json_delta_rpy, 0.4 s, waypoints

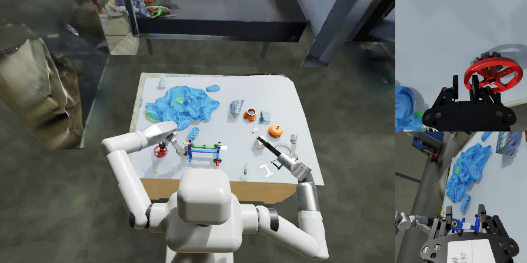R 438 -321 236, 78 60 -19, 18 -51 -84, 40. L 480 239 46, 15 21 -97, -82 58 0, 21. Camera -122 19 1243, 51 1 -86, 3 -100 1

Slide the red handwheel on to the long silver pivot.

{"right": {"position": {"x": 0.0, "y": 0.0, "z": 0.1}, "grip": 0.57}, "left": {"position": {"x": 1.3, "y": 2.2, "z": -10.1}, "rotation": {"roll": 0.1, "pitch": -0.1, "yaw": -0.1}, "grip": 0.23}}
